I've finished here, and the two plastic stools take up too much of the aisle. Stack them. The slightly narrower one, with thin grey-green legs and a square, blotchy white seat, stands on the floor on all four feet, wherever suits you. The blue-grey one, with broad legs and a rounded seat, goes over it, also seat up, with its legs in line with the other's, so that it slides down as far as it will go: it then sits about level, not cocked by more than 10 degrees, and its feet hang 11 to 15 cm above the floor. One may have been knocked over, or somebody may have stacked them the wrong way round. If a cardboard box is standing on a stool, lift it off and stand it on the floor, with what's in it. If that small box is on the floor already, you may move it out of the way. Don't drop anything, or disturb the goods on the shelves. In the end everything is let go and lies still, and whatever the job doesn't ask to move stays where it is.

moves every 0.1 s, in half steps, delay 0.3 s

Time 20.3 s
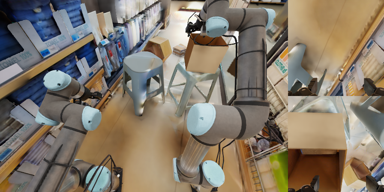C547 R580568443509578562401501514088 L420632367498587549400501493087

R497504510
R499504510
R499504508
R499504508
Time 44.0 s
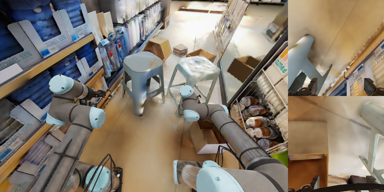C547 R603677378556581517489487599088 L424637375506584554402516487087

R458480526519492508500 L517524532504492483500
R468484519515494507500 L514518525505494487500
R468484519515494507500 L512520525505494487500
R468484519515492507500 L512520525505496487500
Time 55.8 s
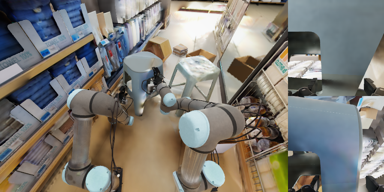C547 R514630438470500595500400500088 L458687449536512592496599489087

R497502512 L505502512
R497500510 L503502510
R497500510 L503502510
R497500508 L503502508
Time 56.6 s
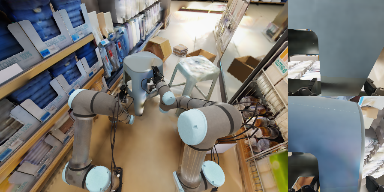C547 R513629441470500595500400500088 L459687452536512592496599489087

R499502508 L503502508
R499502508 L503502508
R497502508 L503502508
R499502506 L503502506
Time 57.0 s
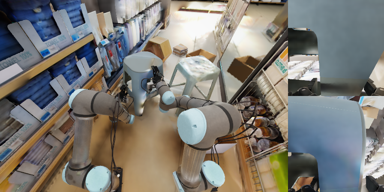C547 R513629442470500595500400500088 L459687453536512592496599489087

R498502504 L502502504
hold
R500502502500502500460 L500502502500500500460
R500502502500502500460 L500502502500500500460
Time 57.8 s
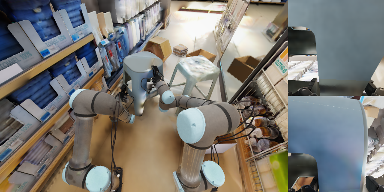C547 R512630443471500596500400500081 L460688454536512592496599489082

R500498500500500500460 L500500500500500500460
R500486500500500500460 L500488500500500500460
R500476500 L500476500
R495440494 L498444496
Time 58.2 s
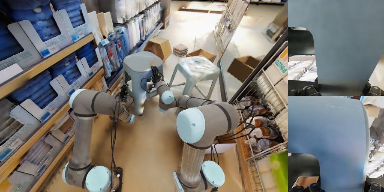C547 R512630443471500596500400500071 L460688454536512592496599489075

R491408489502500498490 L495412492500502498490
R484370479502502496490 L491376489502504496490
R477344472504504496490 L488354483501506494490
R473328466503506494490 L488338479501506494490
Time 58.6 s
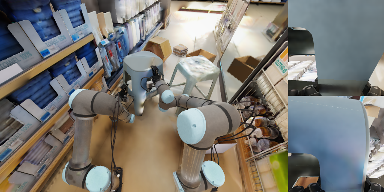C547 R512627443471500596500400500071 L460685454536512592496599488075

R479362472502504496490 L490370483501504494490
R479358468502504496490 L490366481501504494490
R479354466501504494490 L492362481501506494490
R476340464501506494490 L492348479503506494490
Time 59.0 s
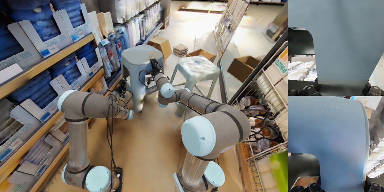C547 R510611441473500596498400500071 L459670453538512592498599489075

R476324460501506494490 L492334477503506492490
R483362468501504494490 L494368480503504494490
R483358466501504494490 L496364478503504494490
R485354465501504494490 L498360478501506494490
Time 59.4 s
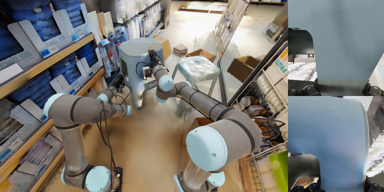C547 R507594437475501597495400499071 L458655451540510591500599489075

R484338461501506494490 L500346476501506494490
R488324459503506494490 L503332474501506492490
R491362467501504494490 L504366478501504494490
R495358464501504494490 L506364475503504494490
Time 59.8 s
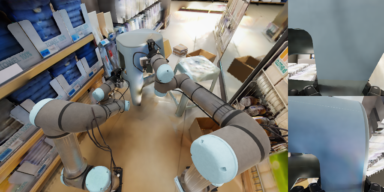C547 R505577434476501597493400499071 L457638448543509590502599489075

R499354464501506494490 L512358475503506492490
R502338462501506494490 L518344474503506492490
R512324461503508492490 L530332473503506492490
R513362469501506494490 L526366479501506494490
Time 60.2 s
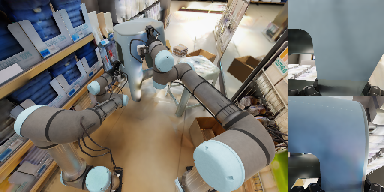C547 R503557429479501598490401499071 L458620446545507589505599489075

R519360468501506494490 L532366479501506494490
R535362470501506494490 L550368481501506492490
R549352471501506492490 L569358483501506492490
R578356474501508492490 L597362489503508492490
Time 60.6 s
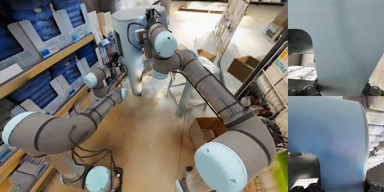C547 R504538425482501598487401499071 L461602443547505588508599490075

R601364480501508492490 L620370492503508492490
R595398487501506494490 L610402495501506492490
R583426490501506494490 L594428497501506494490
R568450493 L574450499502504496490
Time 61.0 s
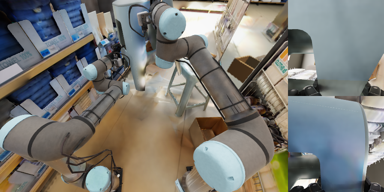C547 R509523423484501599484401499071 L469589442550504587510599490075

R556466495 L560466500
R550476497 L552474501
R546480500 L549478503502502498490
R546482500500502498490 L549480503
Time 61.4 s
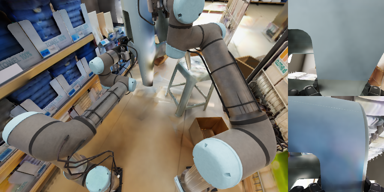C547 R520513422487501599482402499071 L482579442552502585512599490075

R540484500 L542482502
R540486500 L542484502
R542488500 L542486502500502498490
R542490500502502498490 L545488504
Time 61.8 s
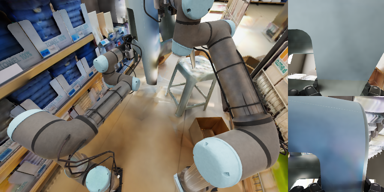C547 R525510422487501599481402499071 L488577443553502585513599490075

R542492500 L545490504
R540494500 L543492504
R538494500 L539492504502502498490
R534494501 L534492503
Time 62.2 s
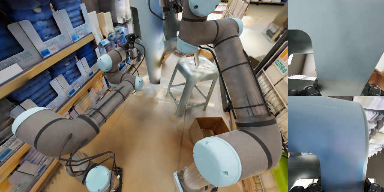C547 R530509422488501599480402499071 L492576443553502585513599490075

R530494499500502500490 L532492503
R528494499 L528492501
R526494498 L526492501
R522494498 L522492500
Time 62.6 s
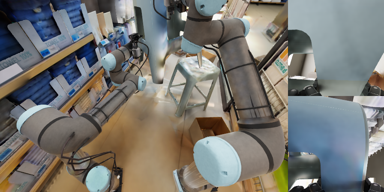C547 R535509423489501599480402499071 L498576444554501584513599490075

R520496498 L520492500
R518496498 L518494500500502498490
R518498498 L516494500
R516498498 L516494500
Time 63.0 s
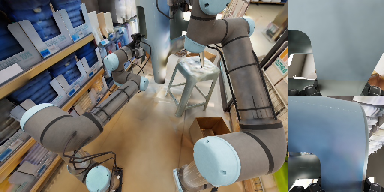C547 R537508423489501599480402499071 L501576444554501584513599490075

R514498499 L514494501
R514498497500502498490 L512494501
R512498497 L512494499
R510498497 L510494499
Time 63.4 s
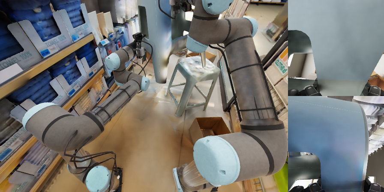C547 R539508423489501599480402499071 L503576444555501584514599490075

R510498499 L508494499
R510498499 L508494499
R510498499 L508494499
R510498499 L506494499
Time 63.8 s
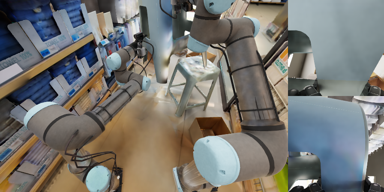C547 R540508423490502599479402499070 L504576445555501583514598489075

R510498497 L506494499
R510498497 L506494499
R510498497 L506494499
R510498497 L506494499
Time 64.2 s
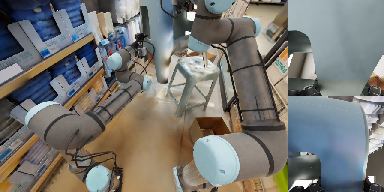C547 R541508423490502600479402500070 L505576445555501583514598489075

R510498497 L506494499
R508498497 L506494499
R506498497 L504494500
R504498498 L502494500
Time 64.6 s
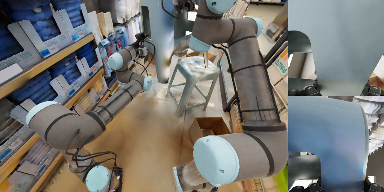C547 R542508423490502600479402500070 L506576445555501583514598489075

R504498498 L500494500
L500494500
L498494500
L498496498
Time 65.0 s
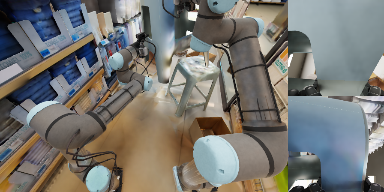C547 R543508423490502600479402500070 L507576445555501583514598489075

L498496500
L498498500
hold
R510504503 L508500501
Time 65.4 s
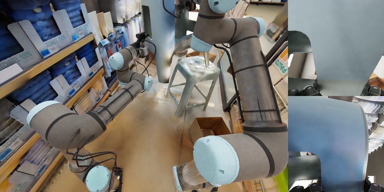C547 R543508423490501599479402499070 L507575445555501583514598490075

R522506504 L520502504
R533508507 L531504507502500498490
R533508507 L533504507
R537508506 L537504506
R539508506502500500490 L539506506
R541508508 L543506508
R543508508 L545506508
